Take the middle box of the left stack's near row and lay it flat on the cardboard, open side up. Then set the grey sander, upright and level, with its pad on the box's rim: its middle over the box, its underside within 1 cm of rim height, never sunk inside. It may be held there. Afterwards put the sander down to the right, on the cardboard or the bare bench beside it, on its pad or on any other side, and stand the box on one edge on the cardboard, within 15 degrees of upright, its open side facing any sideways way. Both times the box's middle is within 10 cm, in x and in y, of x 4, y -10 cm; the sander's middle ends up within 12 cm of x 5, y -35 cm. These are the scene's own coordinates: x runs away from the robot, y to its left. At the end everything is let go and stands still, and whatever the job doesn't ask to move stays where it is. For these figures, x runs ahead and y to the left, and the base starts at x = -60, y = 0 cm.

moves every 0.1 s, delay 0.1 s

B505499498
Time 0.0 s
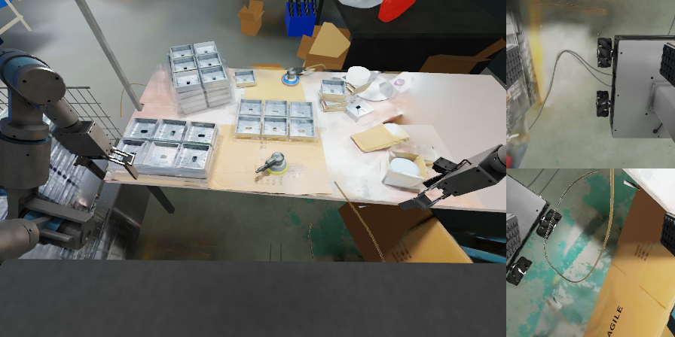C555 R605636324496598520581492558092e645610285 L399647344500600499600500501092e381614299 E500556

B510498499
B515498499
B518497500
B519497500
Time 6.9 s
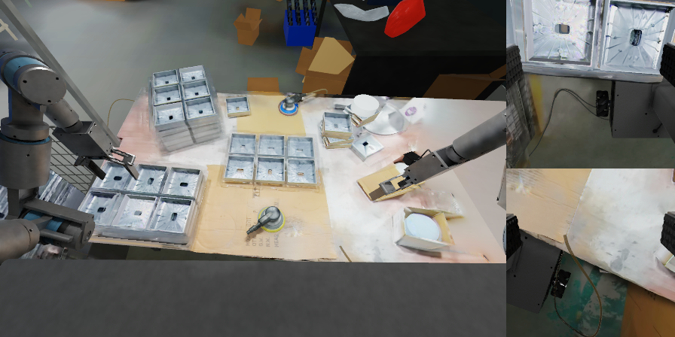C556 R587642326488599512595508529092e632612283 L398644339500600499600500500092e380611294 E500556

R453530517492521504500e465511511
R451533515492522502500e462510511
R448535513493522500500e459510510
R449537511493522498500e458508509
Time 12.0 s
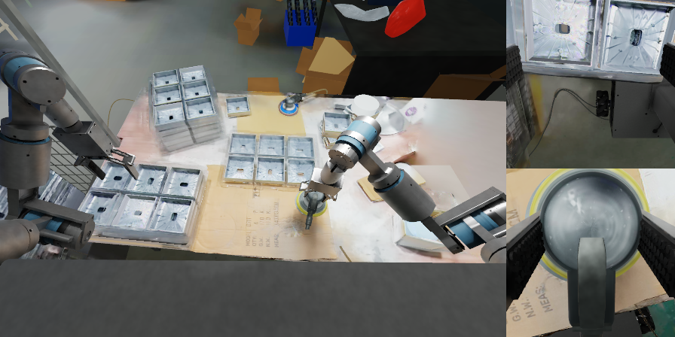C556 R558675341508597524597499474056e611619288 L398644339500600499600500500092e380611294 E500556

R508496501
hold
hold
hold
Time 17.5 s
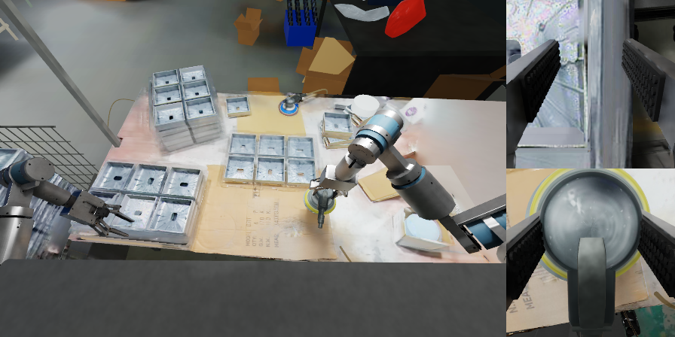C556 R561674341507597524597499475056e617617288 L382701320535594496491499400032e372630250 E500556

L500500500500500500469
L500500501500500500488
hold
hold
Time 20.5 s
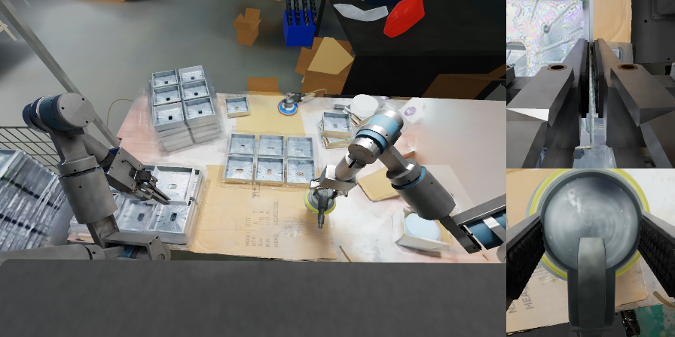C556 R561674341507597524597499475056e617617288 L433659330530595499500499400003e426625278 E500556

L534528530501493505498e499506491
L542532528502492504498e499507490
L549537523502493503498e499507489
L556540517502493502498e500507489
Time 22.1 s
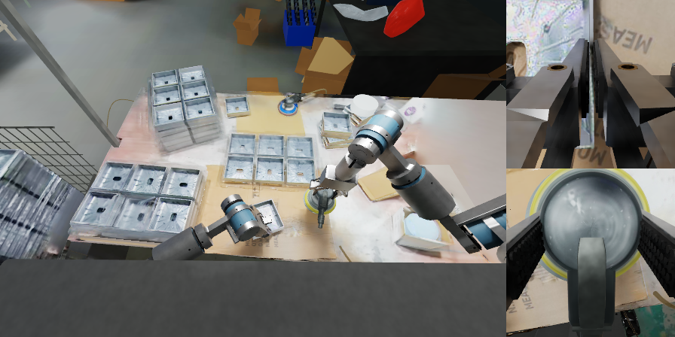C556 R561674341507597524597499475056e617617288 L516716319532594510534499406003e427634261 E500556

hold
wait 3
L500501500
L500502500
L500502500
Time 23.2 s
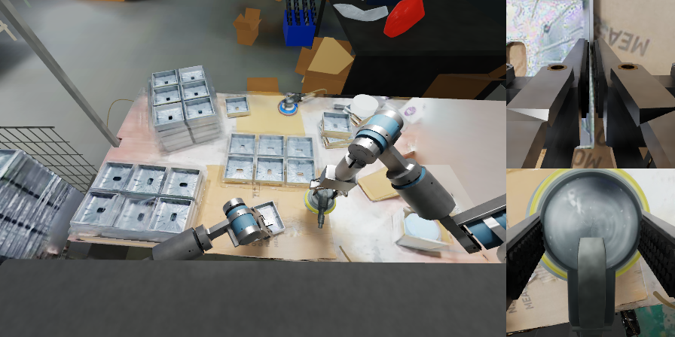C556 R561674341507597524597499475056e617617288 L516717320532594511534500406003e425634263 E500556

L500503500
L500502500
L500502500
L500502500
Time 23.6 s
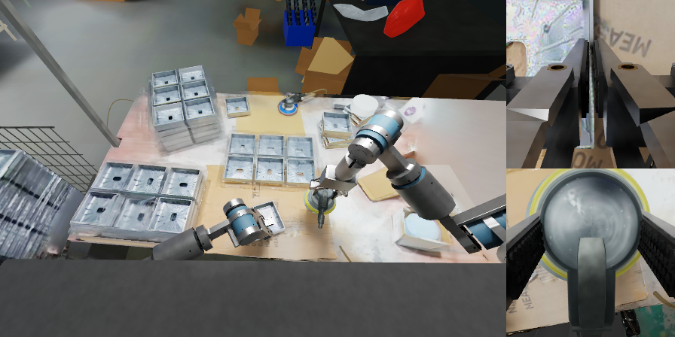C556 R561674341507597524597499475056e617617288 L516717320532594511534500406003e425634263 E500556

L500502500
L500500500
L500500500
hold
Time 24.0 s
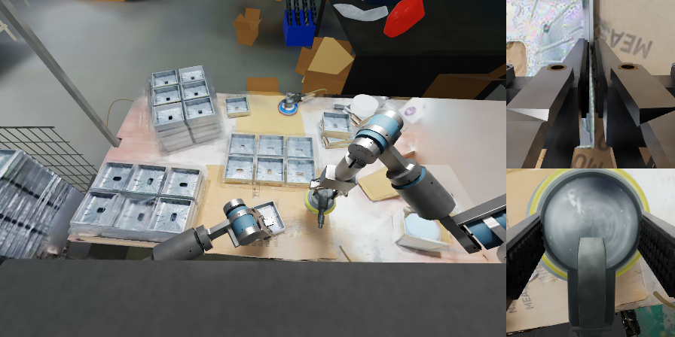C556 R561674341507597524597499475056e617617288 L516718320532594511534500406003e425633263 E500556

hold
L500500500500500500540
L500500500500500500540
L500500500500500500540
L500500500500500500540
L494492499500500500540
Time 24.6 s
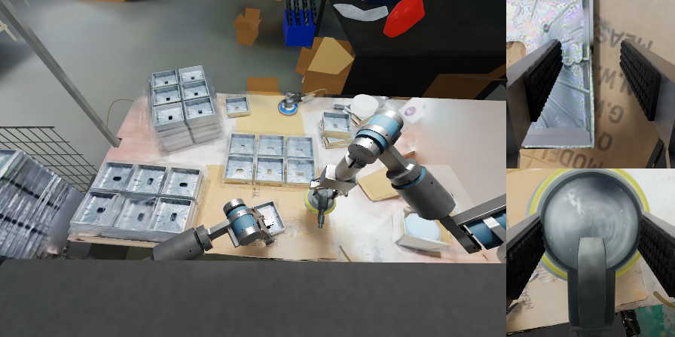C556 R561674341507597524597499475056e617617288 L516718320532594511534500406056e424634262 E500556

L488484499500500500538
L478472497502500494522
L471460496504500488510
L468458496505500487500
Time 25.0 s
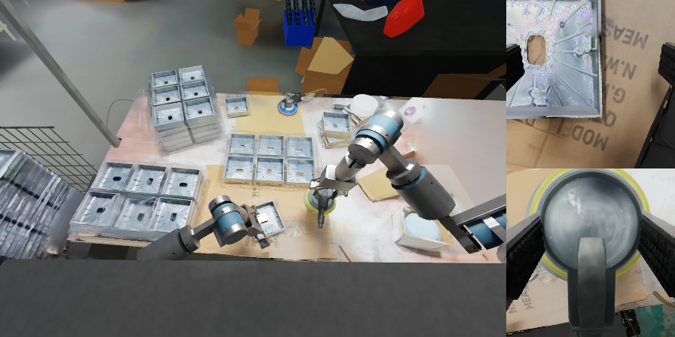C556 R561674341507597524597499475056e616617288 L508705320541590514533500406092e413636258 E500556

L466459495505499487500
L466459495504499487500
L467458496504500487500
L468459495504500487500e404472514
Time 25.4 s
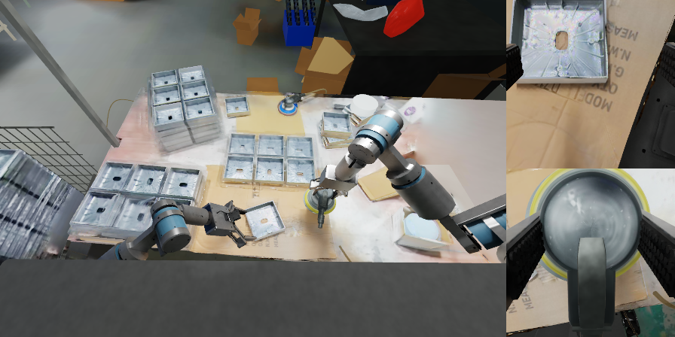C556 R561674341507597524597499475056e616617288 L494687319558579520534500406092e386633252 E500556

L467458495505500487500e353406573
L475480497504502495500
R500498500 L485495500502502500500e472468518
hold
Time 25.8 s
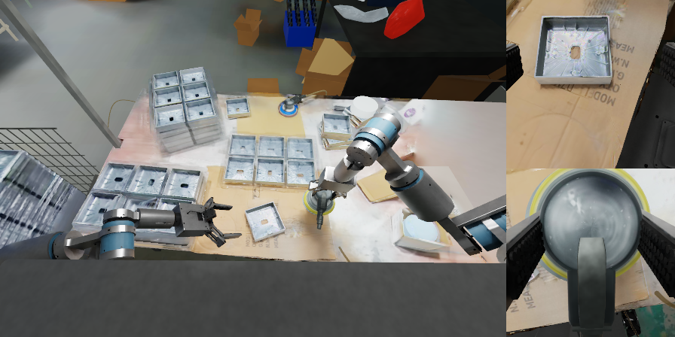C556 R561676341507597524597499475056e617618287 L486678318567571524534499406092e355618264 E500556

R500502500
R500502500
hold
hold
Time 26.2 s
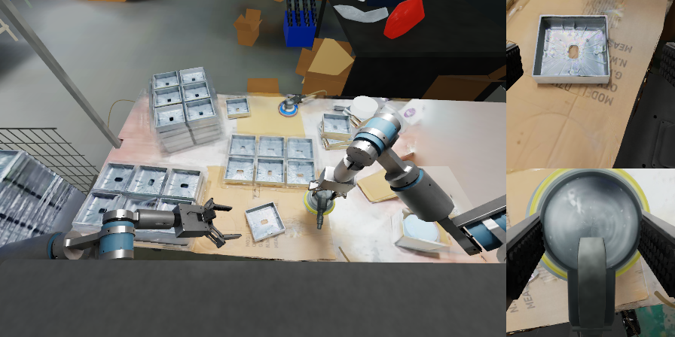C556 R560676341507597524597499475056e616618287 L486678318567571524534499406092e354618264 E500556

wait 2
R493504501500499500490e497501500
R474515504499494501490e486504501
R452528506499489502490e472507502
R437539505499485502490e462508502
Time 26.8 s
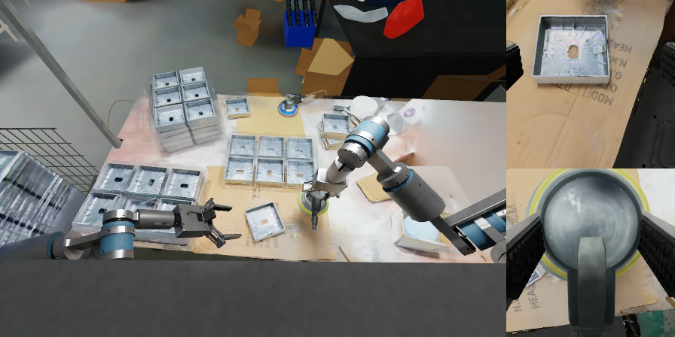C556 R550683343504597523599500483056e609619287 L486678317567571524534499406092e354618264 E500556

R429543503499482501490e455507501
R430543501500482500490e453505500
R437538498501484499490e457503498
R451530496502487499490e465502497
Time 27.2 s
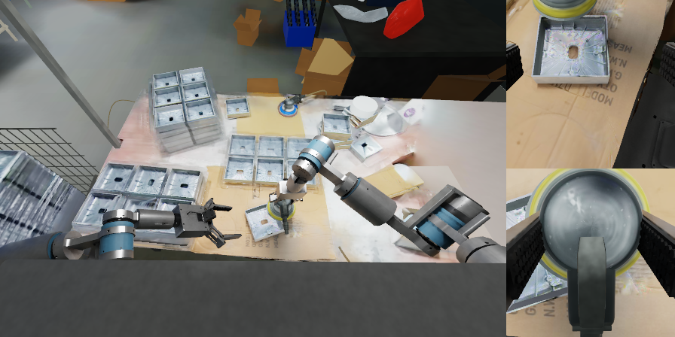C556 R522702344498597523600500510056e594622287 L486678317567571524534499406092e354618264 E500556

R468516497502491500490e480501497
R489505499501497500490e492500499
hold
hold
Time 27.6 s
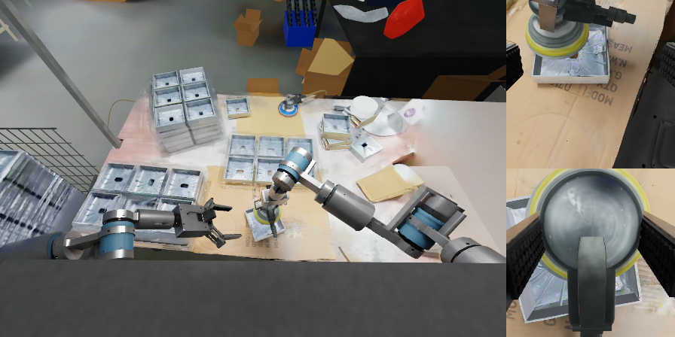C556 R514706344496597525599500517056e587622287 L486678317567571524534499406092e354618264 E500556

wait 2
R500501500
R500502500
R500502500
R500502500e493507489
R500502500e492508487
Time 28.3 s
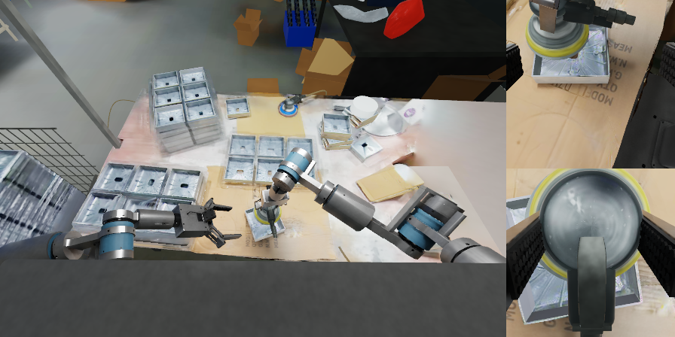C556 R514706344496597525598499517056e586623286 L486678317567571524534499406092e354618264 E500556

R500503498
R499503499
R499502500
R500502500
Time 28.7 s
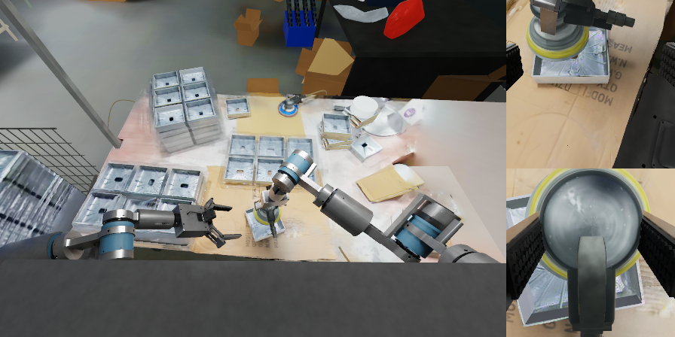C556 R514708343496597525599500517056e584625283 L486678317567571524534499406092e354618264 E500556

R500502500e495503493
R500503500e495504492
R500503499
R500500500
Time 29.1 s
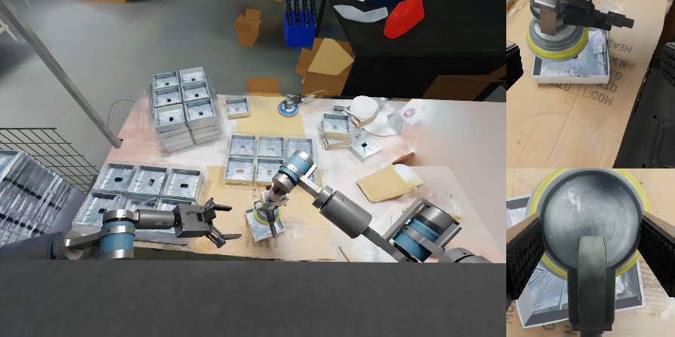C556 R514708344496597525599500517056e584626281 L486678317567571524534499406092e354618264 E500556

R500500500
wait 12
R500493500
R500485500
R510472500
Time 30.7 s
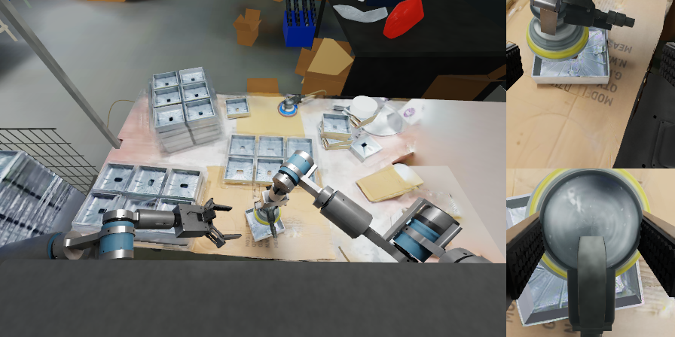C556 R514706343496597525599499517056e585625282 L486678317567571524534499406092e354618264 E500556

R519461500
R533465499
R542469499
R527484500
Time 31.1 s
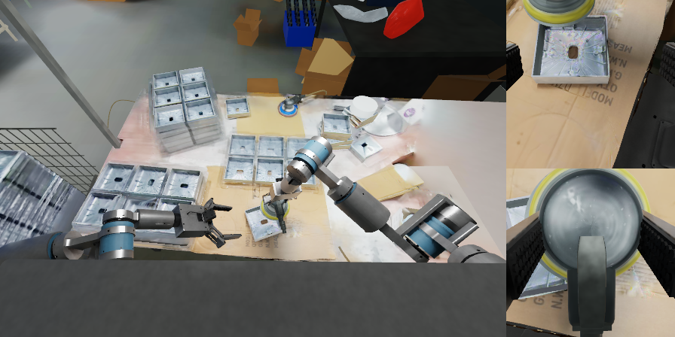C556 R526690343496597525598500517056e592625284 L486678317567571524534499406092e354618265 E500556

R509497500
hold
hold
hold
